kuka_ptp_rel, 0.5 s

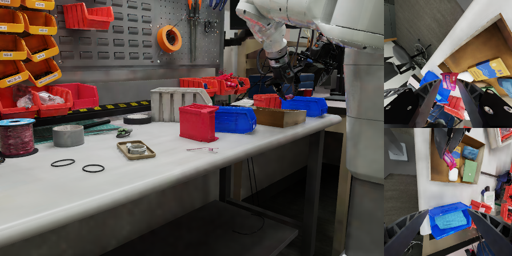R joints 96 -63 -130 -105 49 -25 39, 336 -499 161, 34 0 -94, 94 -2 34, 82. L joints -16 -109 15 -55 25 -49 -19, 362 -365 108, -4 -56 -83, 72 56 -41, 33. Camera -127 840 239, 61 -76 -20, -78 -63 0

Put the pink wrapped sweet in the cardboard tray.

R: GRIP(82.5)
L: PTP_REL {A1 7.82, A2 -2.87, A3 4.61, A4 3.53, A5 15.92, A6 4.68, A7 12.95}
L: GRIP(18.6)
